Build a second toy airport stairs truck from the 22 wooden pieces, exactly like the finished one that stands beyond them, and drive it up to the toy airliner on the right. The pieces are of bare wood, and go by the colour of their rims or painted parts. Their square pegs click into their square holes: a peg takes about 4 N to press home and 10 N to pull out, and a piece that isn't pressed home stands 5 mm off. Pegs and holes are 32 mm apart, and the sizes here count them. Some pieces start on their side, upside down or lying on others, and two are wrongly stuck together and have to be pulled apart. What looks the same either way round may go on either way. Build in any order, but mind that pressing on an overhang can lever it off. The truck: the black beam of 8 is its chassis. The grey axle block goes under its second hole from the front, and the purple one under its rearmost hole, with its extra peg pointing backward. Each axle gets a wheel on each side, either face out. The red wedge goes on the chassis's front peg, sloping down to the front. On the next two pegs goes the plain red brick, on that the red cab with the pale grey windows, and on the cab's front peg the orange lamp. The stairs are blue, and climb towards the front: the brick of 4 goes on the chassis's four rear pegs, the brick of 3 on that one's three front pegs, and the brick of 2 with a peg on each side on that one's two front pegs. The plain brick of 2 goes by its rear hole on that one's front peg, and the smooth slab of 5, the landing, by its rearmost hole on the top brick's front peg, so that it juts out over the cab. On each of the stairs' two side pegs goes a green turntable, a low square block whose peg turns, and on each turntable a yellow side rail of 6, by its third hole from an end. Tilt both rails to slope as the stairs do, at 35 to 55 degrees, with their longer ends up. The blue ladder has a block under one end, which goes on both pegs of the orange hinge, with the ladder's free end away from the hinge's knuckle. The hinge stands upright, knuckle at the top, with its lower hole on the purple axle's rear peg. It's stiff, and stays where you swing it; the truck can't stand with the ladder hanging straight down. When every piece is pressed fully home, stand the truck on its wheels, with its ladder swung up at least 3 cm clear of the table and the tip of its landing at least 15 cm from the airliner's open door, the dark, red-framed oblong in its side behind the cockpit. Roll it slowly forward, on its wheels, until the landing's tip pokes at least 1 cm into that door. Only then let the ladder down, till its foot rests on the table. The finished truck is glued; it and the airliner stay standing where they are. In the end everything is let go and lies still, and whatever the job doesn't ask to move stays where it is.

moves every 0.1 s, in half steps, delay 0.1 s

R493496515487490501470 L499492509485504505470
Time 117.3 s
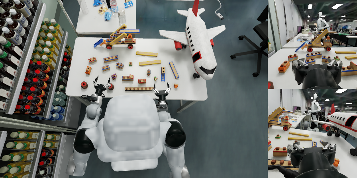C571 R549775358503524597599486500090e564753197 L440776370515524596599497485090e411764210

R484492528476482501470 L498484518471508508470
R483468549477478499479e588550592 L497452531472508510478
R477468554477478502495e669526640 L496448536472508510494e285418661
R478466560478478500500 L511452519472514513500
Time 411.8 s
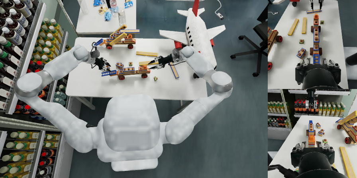C571 R526767386414551492491501600041e613688315 L454769381549587504509500400042e380664305

R499496502 L509522560505530518505
R499496502 L505524570504528517500
R499496502 L503516552503516509500
R499496502 L503518552503516509500e542528541
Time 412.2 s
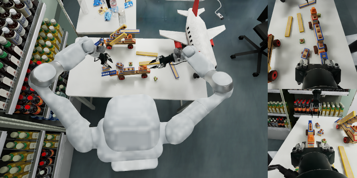C571 R527767386414551492491501600041e613688314 L456773391540592498489503401047e392665317

L503524559501524513500
L512516548502518508500
L504518545502514508500
L502524544501518510500
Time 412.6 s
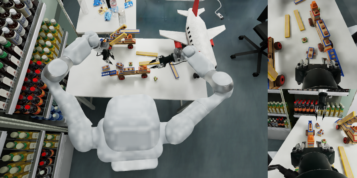C571 R527766386414550492491500600041e613688314 L456777401532595494474502403047e403671326

L510528544501518510500
L502514527501508506500
L500516514501504503500
L502522508501506503500
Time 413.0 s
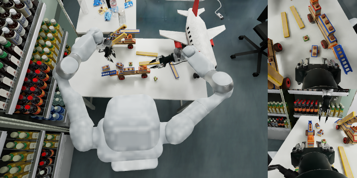C571 R527766386414550492491500600041e613688314 L457781407527596492466501406047e411676331

L507526504501508503500
L505522503501506503500
L502518504
L502516504499504502500
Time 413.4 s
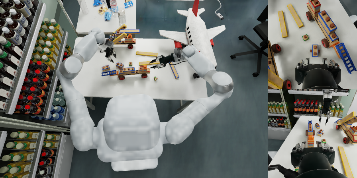C571 R527766386414550492491500600041e613688314 L459785407525596491462501407047e414678332

L502516504
L502516504501504503500e506522506
L502512501
L506504499
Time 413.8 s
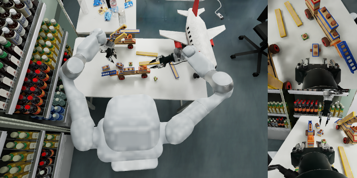C571 R527766386414550492491500600041e613688314 L459788407524597490460500409047e415681333

hold
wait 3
L504520498
L507538497
L506532494
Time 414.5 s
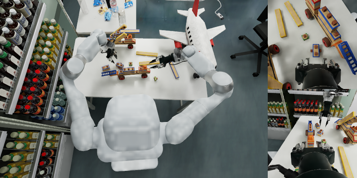C571 R527766386414550492491500600041e613688314 L460790408524597490460501408047e415683334

L505526496
L504524500
L505530496
L505524496
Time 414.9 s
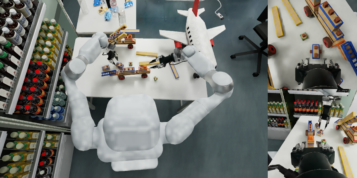C571 R527766386414550492491500600041e613688314 L461796407524597490460501408047e416686334

L504518498e497522501
L503516499e496522500
L507514497
L504514498
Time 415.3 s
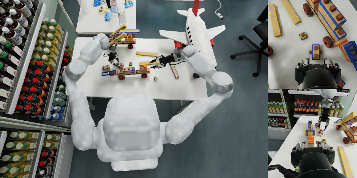C571 R527766386414550492491500600041e613688314 L462800406524597490460500409047e416689335

L503514499
L502508501500498500460
L502502501500498500460
L502500501500500500464
